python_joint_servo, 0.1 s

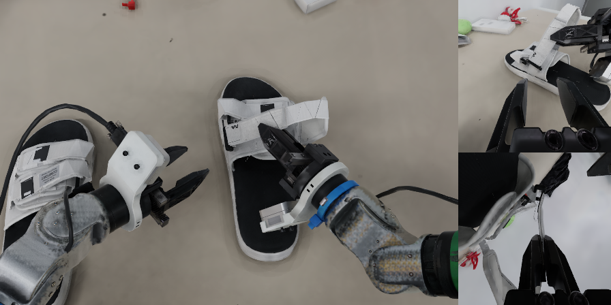R joints -82 -52 113 -10 -35 48 -11, 392 -46 99, 84 53 -14, -29 64 72, 2. L joints -44 55 -39 -3 -58 19 -20, 356 51 91, 55 -76 -34, -81 -59 1, 34. Camera 83 28 661, 45 -4 -89, -8 -100 0
right.servo_j([-1.435, -0.909, 1.965, -0.169, -0.618, 0.829, -0.190])
right.gripper.move(0.002)
left.servo_j([-0.772, 0.964, -0.674, -0.052, -1.014, 0.335, -0.342])
left.gripper.move(0.034)

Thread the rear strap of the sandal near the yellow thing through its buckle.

right.servo_j([-1.426, -0.898, 1.966, -0.164, -0.613, 0.830, -0.186])
right.gripper.move(0.000)
left.gripper.move(0.035)
